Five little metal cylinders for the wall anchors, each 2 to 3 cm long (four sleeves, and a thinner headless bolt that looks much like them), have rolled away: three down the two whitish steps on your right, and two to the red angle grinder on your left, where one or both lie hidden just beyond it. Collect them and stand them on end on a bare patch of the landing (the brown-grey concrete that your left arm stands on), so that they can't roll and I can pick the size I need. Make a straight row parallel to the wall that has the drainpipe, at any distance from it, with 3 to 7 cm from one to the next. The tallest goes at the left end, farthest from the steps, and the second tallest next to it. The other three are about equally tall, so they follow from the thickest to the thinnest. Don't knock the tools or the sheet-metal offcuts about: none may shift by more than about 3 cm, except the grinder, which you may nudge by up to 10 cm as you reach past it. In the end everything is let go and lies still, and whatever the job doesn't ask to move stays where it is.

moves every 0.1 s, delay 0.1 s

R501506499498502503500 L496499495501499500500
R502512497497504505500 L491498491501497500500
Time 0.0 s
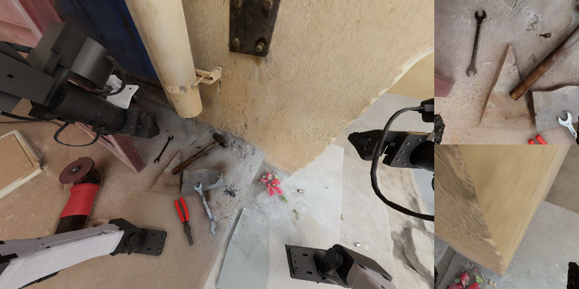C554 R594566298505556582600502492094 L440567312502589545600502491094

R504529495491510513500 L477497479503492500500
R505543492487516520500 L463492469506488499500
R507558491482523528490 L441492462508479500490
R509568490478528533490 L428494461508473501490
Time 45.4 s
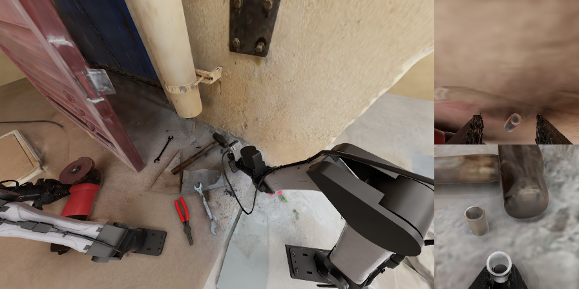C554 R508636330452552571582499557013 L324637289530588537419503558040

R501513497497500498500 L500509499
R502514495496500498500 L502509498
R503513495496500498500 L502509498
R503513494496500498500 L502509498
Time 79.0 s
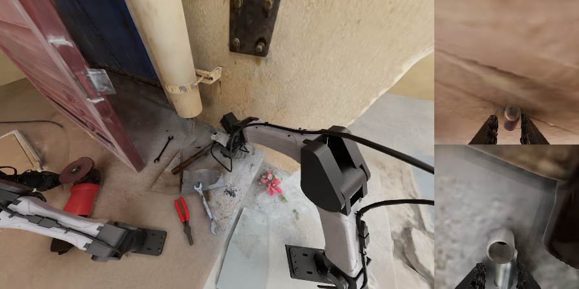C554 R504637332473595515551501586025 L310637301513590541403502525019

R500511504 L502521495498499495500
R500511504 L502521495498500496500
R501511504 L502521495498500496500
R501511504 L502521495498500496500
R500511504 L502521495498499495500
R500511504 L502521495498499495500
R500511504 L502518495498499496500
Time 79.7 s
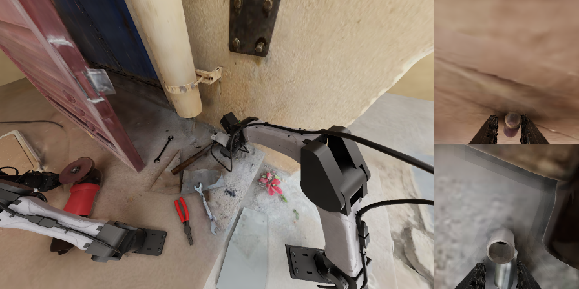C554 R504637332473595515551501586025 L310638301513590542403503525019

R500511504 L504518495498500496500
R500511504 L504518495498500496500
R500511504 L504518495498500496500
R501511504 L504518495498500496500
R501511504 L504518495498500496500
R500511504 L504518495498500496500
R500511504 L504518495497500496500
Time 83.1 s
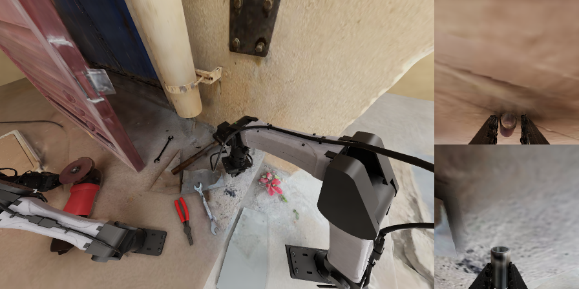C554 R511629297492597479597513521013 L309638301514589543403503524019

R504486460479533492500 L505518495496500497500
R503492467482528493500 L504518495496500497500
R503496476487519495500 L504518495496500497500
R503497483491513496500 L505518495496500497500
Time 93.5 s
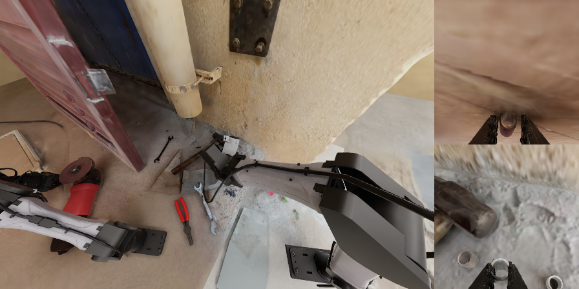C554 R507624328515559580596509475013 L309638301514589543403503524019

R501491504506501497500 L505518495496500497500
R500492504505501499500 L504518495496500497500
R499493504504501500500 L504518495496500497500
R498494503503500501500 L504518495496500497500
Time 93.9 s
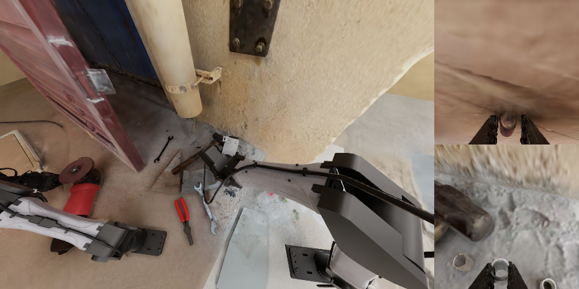C554 R508623328518556581597505474013 L309638301514589543403503524019

R498495503503500502500 L504518495496500497500
R497495503503500502500 L505518495496500497500
R497495503503500502500 L505518495496500497500
R497495503503500502500 L504518495496500497500
R497495503503500502500 L504518495496500497500
R497495503503500502500 L505518495496500497500
R497508504501500500500 L504518495496500497500
R496519504499500498500 L504518495496500497500
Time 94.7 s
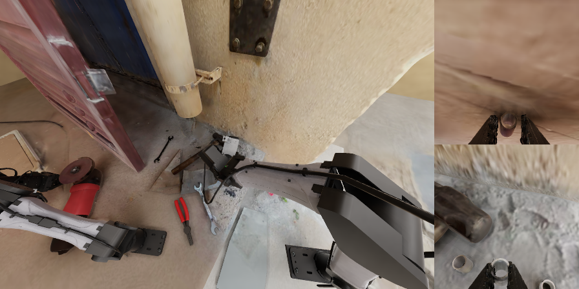C554 R508623328519555581597505474013 L309638301514589543403503524019

R497521503 L505517495496500497500
R497519503498500498500 L504518495496500497500
R496512504500500499500 L505518495496500497500
R495509504500500500500 L505518495496500497500
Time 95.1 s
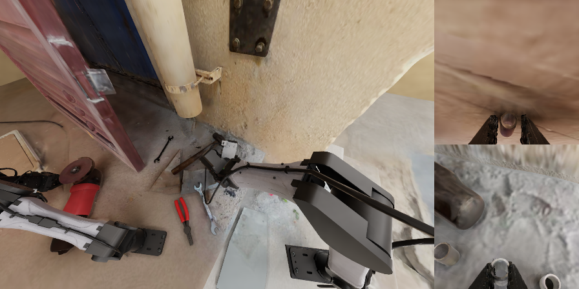C554 R509631328521558579597499474013 L309638301514589543403503524019

R494509505500500500500 L505518495496500497500
R494506505500500500500 L504518495496500497500
R493504505 L504518495496500497500
R495507504 L504518495496500497500
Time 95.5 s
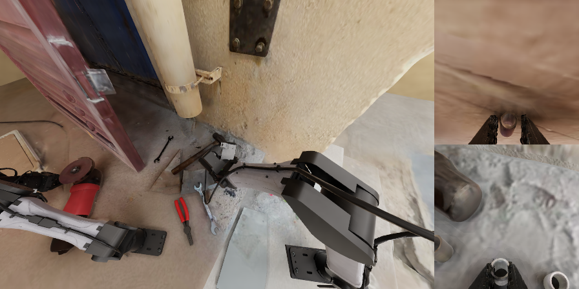C554 R509635328523558578597496474013 L309638301514589543403503524019

R496509503499500500500 L504518495496500497500
R496512503 L504518495496500497500
R496515502497500500500 L504518495496500497500
R497516500496499500500 L505518495496500497500
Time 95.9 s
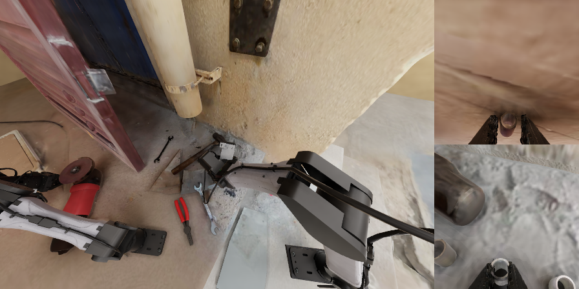C554 R508635329524556580596496473013 L309638301514589543403503524019

R498516500495499500500 L504518495496500497500
R498516499495499501500 L504518495496500497500
R498516499495498501500 L504518495496500497500
R499516498495498501500 L504518495496500497500
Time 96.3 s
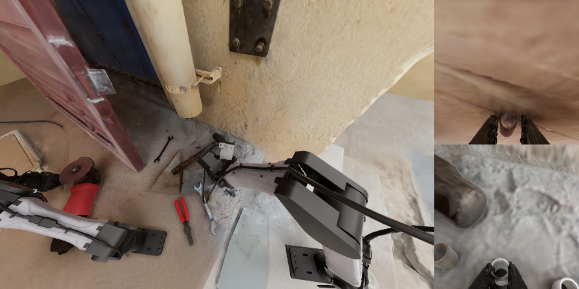C554 R508635330525554580596496473013 L309638301514589543403503524019

R498516498495498501500 L505518495496500497500
R498516498494498501500 L505518495496500497500
R499516498494498501500 L505518495496500497500
R499516498495498501500 L505518495496500497500
R499516498494498501500 L504518495496500497500
R498516498494498501500 L505518495496501497500
R499516498495498501500 L505518495496500497500
R499516498495498501500 L504518495496500497500
R499516498494498501500 L504518495496500497500
R499516498494498501500 L504518495496500497500
R499516498494498501500 L504518495496500497500
R499516498495498501500 L505518495496500497500
R499516498495498501500 L505518495496500497500
R498516498495498501500 L505518495496500497500
R499508499497499501500 L502510497498500499500
R500501500500500500500 L500503500500500500500
R500501500500500500514 L500504500500500500489
R500502500500500500514 L500504500500500500489
R501501500500500500509 L500504500500500500494
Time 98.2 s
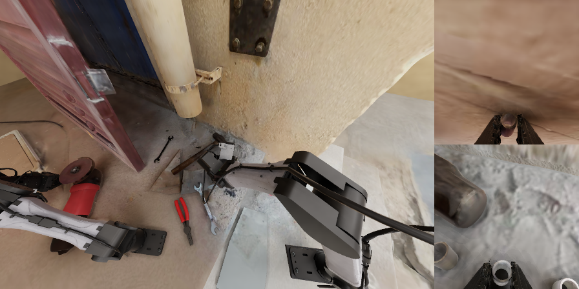C554 R508635330525554580596495473021 L309638301514589544403503524012

L500504500
L500504500
L500504500
R499492498 L500497499
R498486495 L500489499500501501500
R499469485499495502500 L504469497500504505500
R501451476498491503500 L507448494500507509500
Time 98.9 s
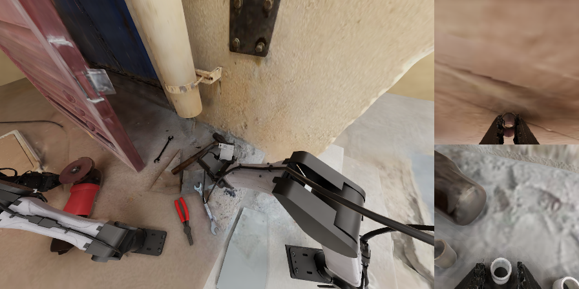C554 R508635329525555580596494473026 L309638301514589544403503524010

R513437464497479505508 L519424490499512517500
R522428460496469508508 L529402487498517524500
R538439461497461508513 L544396488497522529500
R541450469499455510509 L550404490497525532500
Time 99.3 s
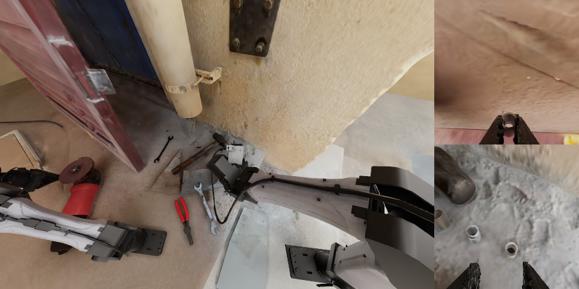C554 R516622316509560580600494493035 L315621298507590543406492533010

R550464474503454509512 L565426495495527531500
R549469473506451509508 L569442498494529532500
R537470467512451509500 L571454502495529533500
R527469461517451509500 L568459505497529534500
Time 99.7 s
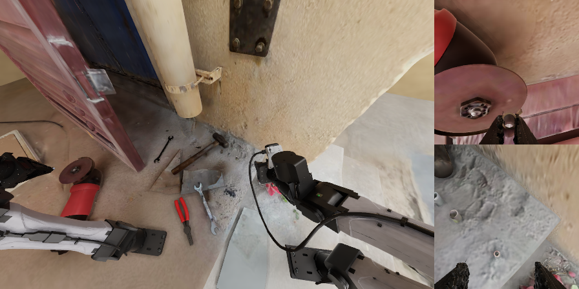C554 R542615308480562576597502524049 L339599296496592539422472557010

R512474459518454507500 L569467508499529534500
R505479459517459506500 L569474509500529532500
R493486464513466504500 L570482511502530530500
R488490469510472505500 L570486512504529528500
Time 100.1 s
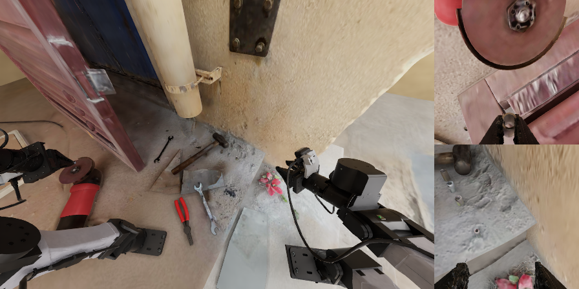C554 R556609300456550575586501551049 L367591299487590541454458578010

R485490477507479504500 L569491513508530527500
R485491483505484504500 L568493515511531526500
R487491487504489504500 L567495518515532524500
R490491490504492504500 L567495522518533523500
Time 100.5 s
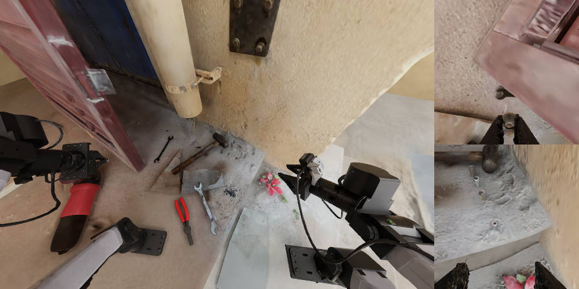C554 R555609296444546569577500564049 L396593302488586549495450586010

R492491492503494504500 L568497526521533521500
R493492492503495503500 L568497531523533519500
R494491493503496503500 L569495535526531517500
R494492493503496503500 L570493538528530515500
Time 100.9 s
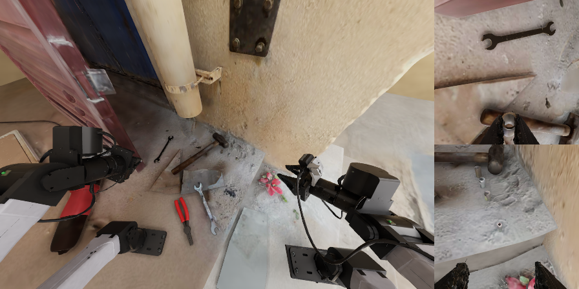C554 R554608295442545568576500565049 L423599305501580560541445573010

R494492493502496503500 L574489537530529513500
R494493493502496503500 L577487537530529512500
R494492493502496503500 L582484533532529511500
R494492493502496503500 L585481530533529510500
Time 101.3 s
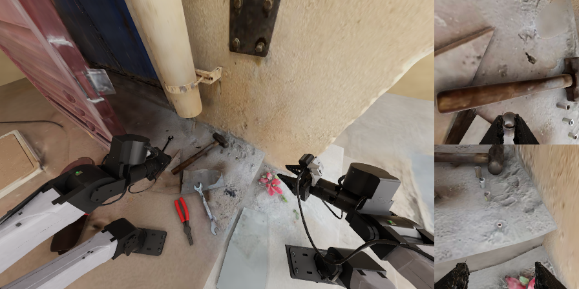C554 R554608295442545568576500565049 L449606311517573567572445542010

R494492493502496503500 L587476525534530509500
R494492493503496503500 L589472523535530507500
R494491494503496503500 L591470521536530507500
R494492494503496503500 L594465520537531506500
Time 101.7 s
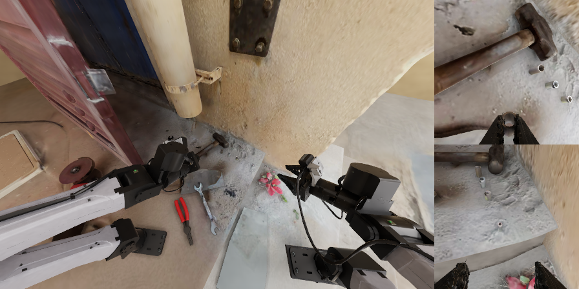C554 R554608295442546568576500565049 L477612313533565569588453502010

R494492494503496503500 L596462520539532505500
R494492494503496503500 L598458521540532504500
R494492494503496503500 L593464518540531503500
R494492494503496503500 L589470514538530502500
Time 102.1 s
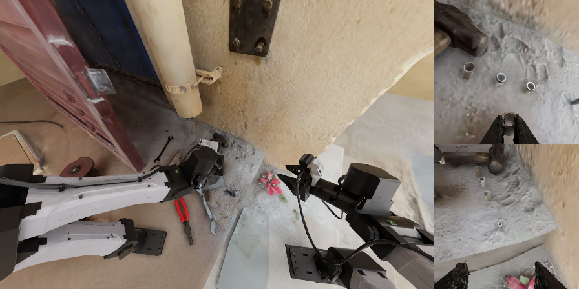C554 R554608295442545568576500565049 L503617316548556568588472461010

R495493495502496503500 L572476510534525499500
R496495496501497502500 L559479509530520497500
R498498497 L541475507524514493500
R499499498 L531471506519509491500
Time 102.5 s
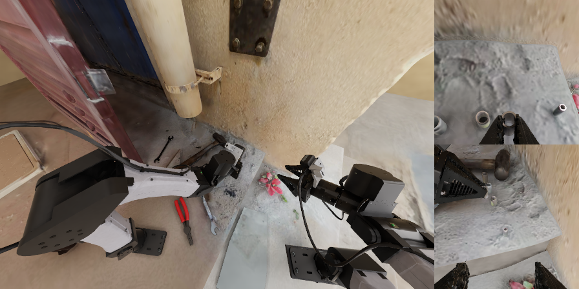C554 R553607294439543567574500568049 L520624318559549565577492436010

L519475502512506493500
L512484500507504497500
L511484499505503497500
L511484499505502496500
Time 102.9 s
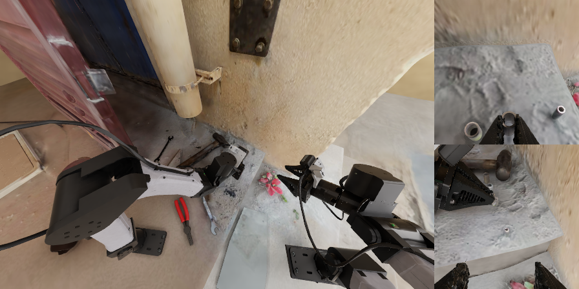C554 R553607294438542566573500568049 L523626318561546564573497432010

L510483500504502496500
L510483500504501496500
L511482500504501496500
L511481500505501495500
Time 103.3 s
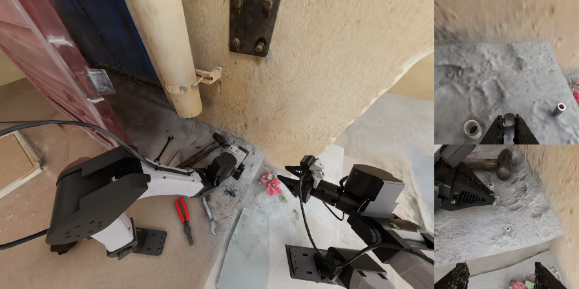C554 R553607294438543566573500568049 L522627318561547563573497432010

L511481501505501495500
L511480501505501495500
L511480501505501495500
L511480501505501495500
L511480501505501495500
L511480501505501495500
L510482502505501495500
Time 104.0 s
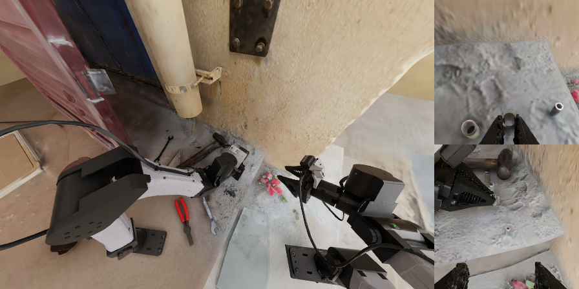C554 R553607293438543566573501568049 L523626318562547563572498431010

L506485502504501495500
L504487503503500496500
L503487503503500496500
L503488503503500496500
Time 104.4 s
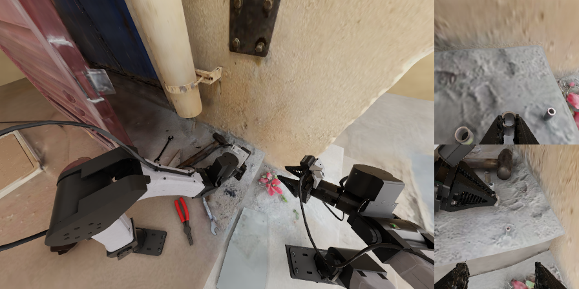C554 R553607293438543566573500568049 L525625317563546563572498430010

L503488503503500496500
L503488503503500495500
L503488503503499495500
L503488503503499495500
L503488503502500496500
L503488503502500496500
L503489503502500496500
L503488503503499496500
L503501504501499498500
L503512503500499500500
L503512503
L502513503500499501500
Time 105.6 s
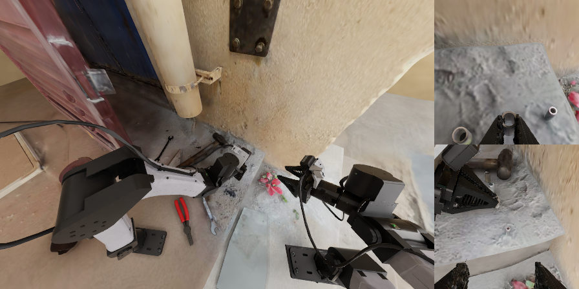C554 R553607293438543566573500568049 L525628317562548563572499430010

L502509503500499500500
L503508503
L502510503500499500500
L502509503
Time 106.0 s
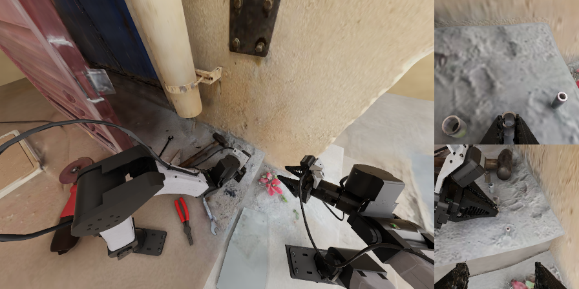C554 R553607294438543566573500568049 L524634317560551561572500430010

L503505504501499499500
L503503503
L501506502500499500500
L500509502
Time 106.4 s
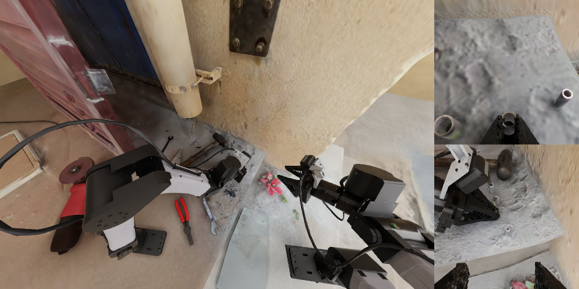C554 R553606294438543566573500568049 L525635318560551561572500430010

L499512501499499501500
L498513500
L497513500
L496513499498500503500
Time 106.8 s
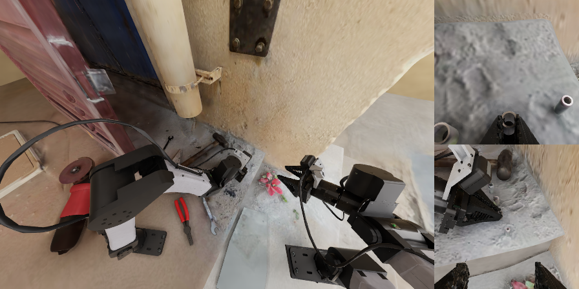C554 R553606294438543566573500568049 L526635318561550562572500430010

L495513499498500503500
L495513498498500503500
L495513498498499503500
L495513499498499503500
L495513498498500503500
L495513498498500503500
L495513498498500503500
L495513498498499503500
L495513498498499503500
L495513498498500503500
L495513498498500503500
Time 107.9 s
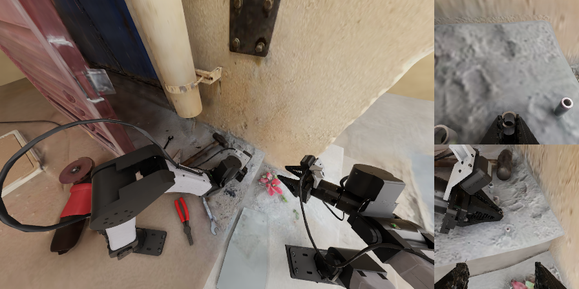C554 R553606294438543566573500568049 L527635319561550562572499430010

L495513498498500503500
L494513498498499503500
L494513498498499503500
L494513498498499503500
L494513498498500503500
L494513498498500503500
L494512498498500503500
L494512498498500504500
L494512498498499504500
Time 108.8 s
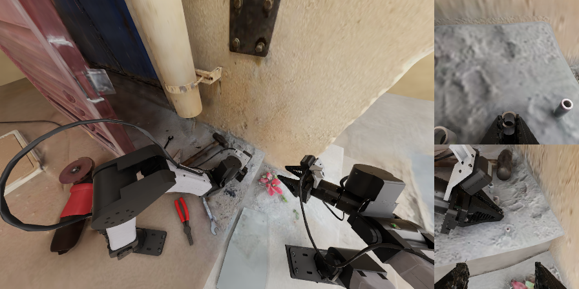C554 R553606294438543566573500568049 L527635319561549562572499430010

L497507499499500502500
L500501500500500500500
L500501500500500500517
L500501500500500500517
L500500500500500500511
L500498500
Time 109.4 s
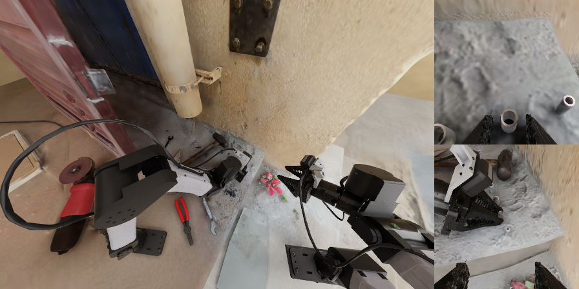C554 R553606294438543566573500568049 L527636319561550562572499430026

hold
L500498500
L499492499
L497487497
L491471491
L484456486499499501500
L468441477497497503514
L457433473496495504514
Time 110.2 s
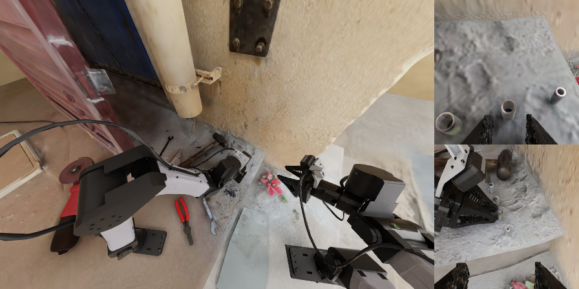C554 R553606294438543566573500568049 L524631316560552561571500430029

L445446472493491506518
L440464473490489509511
L443484477490489510506
L447494479490490511500
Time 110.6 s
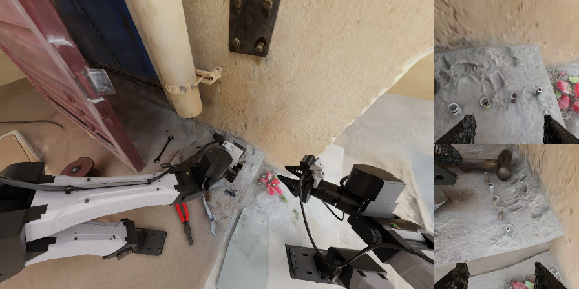C554 R553606294438543566573500568049 L513609309558554562574498433050

L457500483492492509500
L467499487494493506500
L476500492497494504500
L483500495498495502500
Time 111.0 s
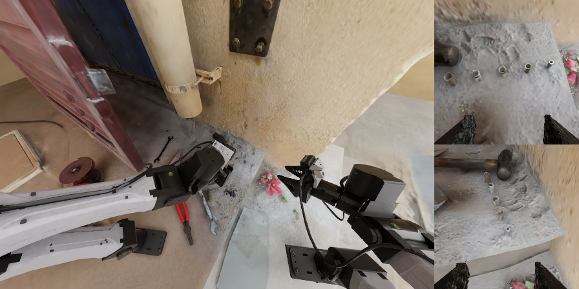C554 R553606294438543566573500568049 L504608304550562560577500436050

L487498497499496501500
L489496498500496499500
L490494499501496499500
L491493499501496498500
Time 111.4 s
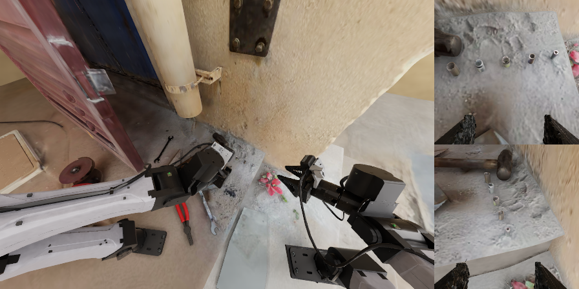C554 R553606294438543566573500568049 L502609303548565559578501437050

L491493499501497498500
L491493499501497498500
L491493499501497498500
L491493499501497498500
L491493499501497498500
L491493499501497498500
L493493500501497498500
L495496501
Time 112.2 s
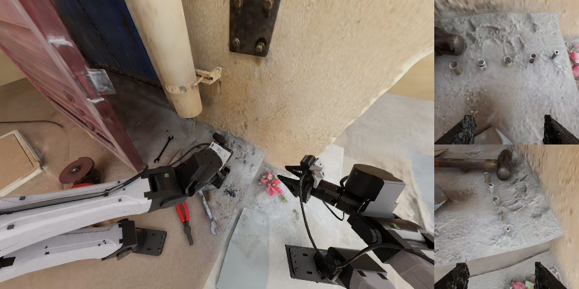C554 R553606294438542566573500568049 L501608303548564560578500438050

L497500501
L497502501
L498501501
L498501501
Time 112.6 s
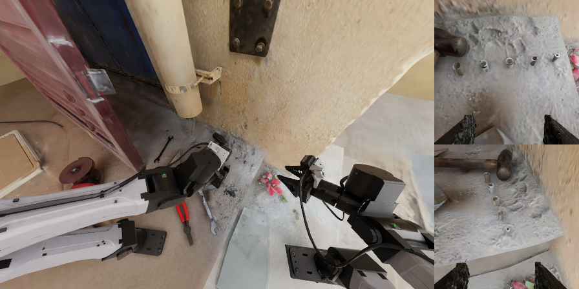C554 R553606294438542566573500568049 L501607303548563561579499439050

L498501501
L498501500
L498501500
L498501501
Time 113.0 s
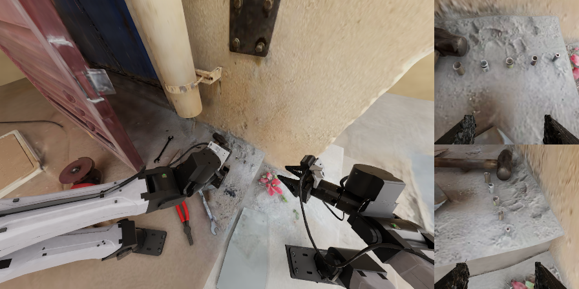C554 R553606294438542566573500568049 L501607303548563561579499439050

hold
hold
hold
hold
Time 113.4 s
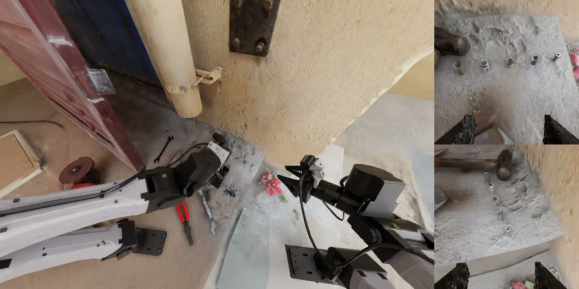C554 R553606294438542566573500568049 L500607303548563561579499439050

hold
hold
hold
hold
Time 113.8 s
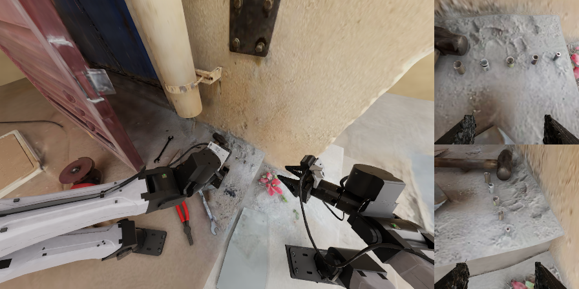C554 R553606294438542566573500568049 L500608303547563561579500439050

done
